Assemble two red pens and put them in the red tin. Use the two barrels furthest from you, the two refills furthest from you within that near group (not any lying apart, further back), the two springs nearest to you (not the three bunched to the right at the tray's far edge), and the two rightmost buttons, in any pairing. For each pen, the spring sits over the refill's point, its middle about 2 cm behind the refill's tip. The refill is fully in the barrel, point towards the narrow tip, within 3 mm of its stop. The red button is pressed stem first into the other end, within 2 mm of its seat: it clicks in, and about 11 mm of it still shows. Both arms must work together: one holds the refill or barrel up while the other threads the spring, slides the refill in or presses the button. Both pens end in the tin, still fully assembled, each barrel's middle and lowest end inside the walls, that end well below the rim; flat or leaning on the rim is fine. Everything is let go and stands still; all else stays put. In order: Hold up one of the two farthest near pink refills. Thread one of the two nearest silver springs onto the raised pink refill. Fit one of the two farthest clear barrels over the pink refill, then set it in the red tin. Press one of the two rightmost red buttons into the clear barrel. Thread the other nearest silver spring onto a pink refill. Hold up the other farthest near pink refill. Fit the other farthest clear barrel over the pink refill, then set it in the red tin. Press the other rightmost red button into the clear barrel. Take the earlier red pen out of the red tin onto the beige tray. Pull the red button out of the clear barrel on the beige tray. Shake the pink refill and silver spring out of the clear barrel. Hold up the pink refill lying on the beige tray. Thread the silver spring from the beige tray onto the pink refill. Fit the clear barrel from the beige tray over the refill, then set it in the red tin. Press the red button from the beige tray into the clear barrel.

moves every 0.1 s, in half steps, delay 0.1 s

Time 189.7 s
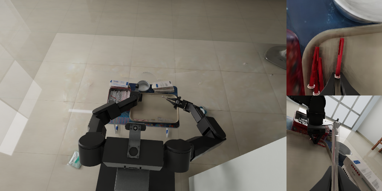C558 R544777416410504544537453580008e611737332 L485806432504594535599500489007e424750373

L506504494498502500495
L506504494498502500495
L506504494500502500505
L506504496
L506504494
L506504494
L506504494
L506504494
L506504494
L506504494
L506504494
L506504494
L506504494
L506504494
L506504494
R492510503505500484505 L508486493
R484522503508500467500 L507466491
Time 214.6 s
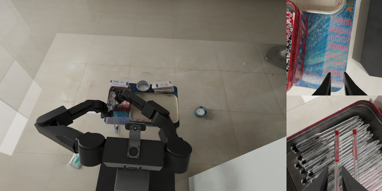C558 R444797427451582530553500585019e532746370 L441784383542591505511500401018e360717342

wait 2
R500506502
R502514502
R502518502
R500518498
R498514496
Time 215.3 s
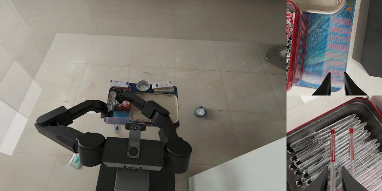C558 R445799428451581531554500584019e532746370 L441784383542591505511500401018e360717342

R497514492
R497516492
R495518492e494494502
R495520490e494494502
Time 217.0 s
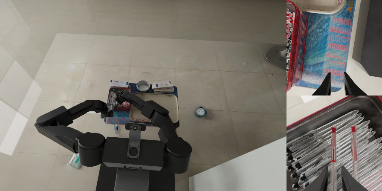C558 R444802428451581531553500585018e531745371 L441784383542591505511500401018e360717342

R500502498500500500493
R500500498500500498494
R500500498500500498495
R500500500500500500495
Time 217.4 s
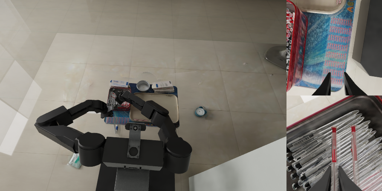C558 R444802428451582531554500584010e531745371 L441784383542591505511500401018e360717342

R500500500500500500495
R502500500500500500495
R502500500500500500506
hold
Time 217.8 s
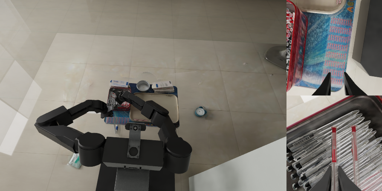C558 R444802428451582531554500584009e531745371 L441784383542591505511500401018e360717342

hold
hold
R502474502
R500446500
R496426502
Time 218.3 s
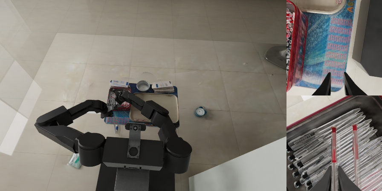C558 R444800426453584529553500585009e531744371 L441784383542591505511500401018e360717342

R501414512504500504500
R509412515506500506500
R515416511506500506500
R524430506513502517500
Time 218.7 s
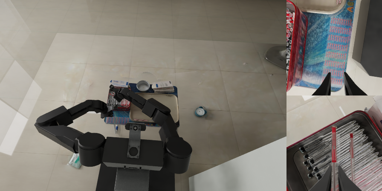C558 R444787426453583530553500585009e536742372 L441784383542591505511500401018e360717342

R526436506524504528500
R536450498524504532500
R537470486520502533500
R541474485520502531500
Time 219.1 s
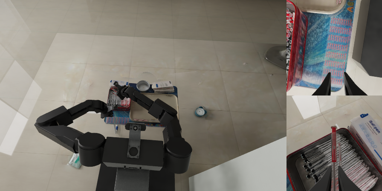C558 R449776427438565544556497583009e548746369 L441784383542591505511500401018e360717342

R543464489522504531500
R544460491524504530500
R543464487522504531500
R545468489522504529500
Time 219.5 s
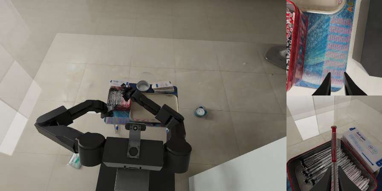C558 R456768426427542554558496581009e559753362 L441784383542591505511500401018e360717342

R548468491522504529500
R546470493520506527500 L523496521501500486500
R544470491520506527500 L545492541502500474500
R532480492513502519500 L533496546503498482500
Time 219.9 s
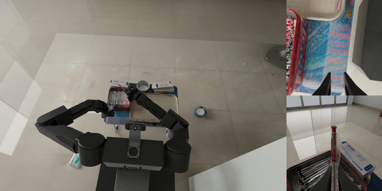C558 R463761425423516561562496579009e566758356 L447783386551586504509500400018e361718343

R534482494513504517500 L529496546503498482500
R540472497520506523500 L536492554504498474500
R534484494513504517500 L529496548503496482500
R536488496511504515500 L529498546503496482500
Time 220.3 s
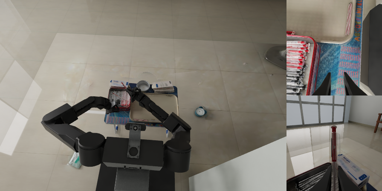C558 R468757425423500564564496577009e569761351 L455782394564577506509500400018e366723348

R538474494518504523500 L537492552502498474500
R536482496513504517500 L527498546503496482500
R538488496513504515500 L529498548503496482500
R542474495520504523500 L535494552502498474500
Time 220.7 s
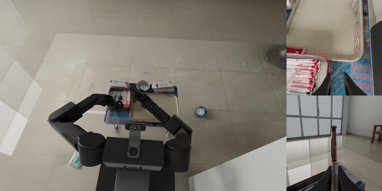C558 R473751423425481563565497576009e572763347 L463779401576564507508500400018e371727353

R538488500511506517500 L529498548503496480500
R536494500509506513500 L529500544501496482500e531534518
R536488498513506517500 L527498544501498480500
R538490502513506515500 L531498550501496480500
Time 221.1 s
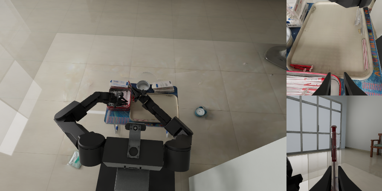C558 R478745422430463561566498575009e572765344 L470778409586550508509500400018e376732356

R528504506505506508500 L516500531501496490500
R526508506502506506500 L506498528502496494500
R526502502507504508500 L508496526503498490500
R524504504504504506500 L512498529501498490500
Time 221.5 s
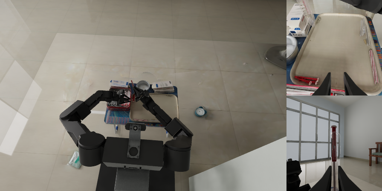C558 R481743421434454559567499574009e573766343 L474778414590542508509501400018e381736359

R522504507502504504500 L514498523501498492500
R522504505502504506500 L507498522502496496500
R520506503502504506500 L503494520502496496500
R518508503502504504500 L505494520502498494500
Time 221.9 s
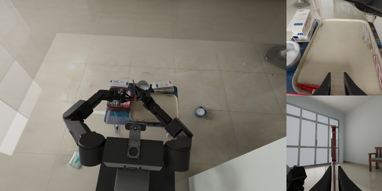C558 R483741421436449558568499574009e573766343 L477777416592538509509500400018e384737361

R518506503502504504500 L507494520502498494500
R516504505 L507496520502498496500
R512508503 L501496514
R512510503 L497498510
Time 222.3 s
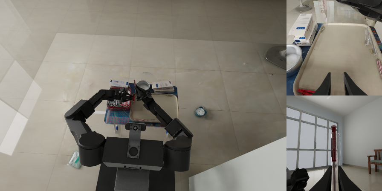C558 R484741421438447558568500573009e573767342 L479777418593535509510500400018e386738362

R512510503 L495494508
R510508503 L495496508
R512508503 L495494508
R508508503 L495496508
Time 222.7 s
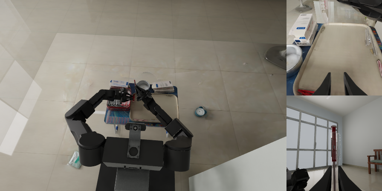C558 R484741421438447558568500573009e573767342 L479777418593534509510500400018e386738362

R508506503 L497496508
R506504502 L496496506
L498494504
L498496502
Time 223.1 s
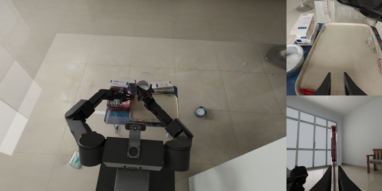C558 R485742422438448559569500572009e573767342 L479777419593535510510500401018e386738362

hold
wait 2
R502484494513500511500 L500478500
R505468490524502523500 L500458500
R504470494522504525500 L502438498
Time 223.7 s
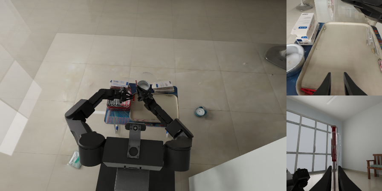C558 R488739421443438554570498571009e572767342 L479774419593535509510500400018e385737362

R493466490522502527500 L498438498
R491464489522500529500 L496444496
R495464492522500527500 L498444496
R496462494524502525500 L498442496
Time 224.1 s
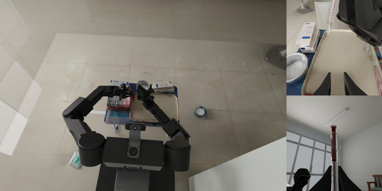C558 R490732418457420542571499570009e567769343 L479763419593535509510500400018e383732363

R496456494524502527500 L498442496
R494454494524500527500 L498444494
R494448494528502526500 L498446494
R492460503517502517500 L498468494
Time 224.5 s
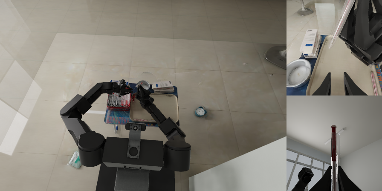C558 R492727414474407527573500569009e561770344 L479752419593535510510500401018e381729363

R486474507504498506500 L498488496
R490484505 L498502494
R494484504 L498504494e500510494
R494484502 L498502494e500510494
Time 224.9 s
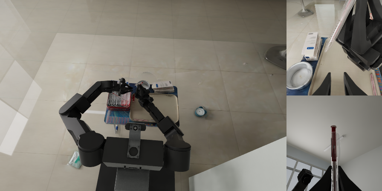C558 R491726415476407526573500569009e558769346 L479750420593535510510502401018e381727363

R492484503 L502502494
R492484503 L501510492
R494490500 L502508494
R496496500 L500504498
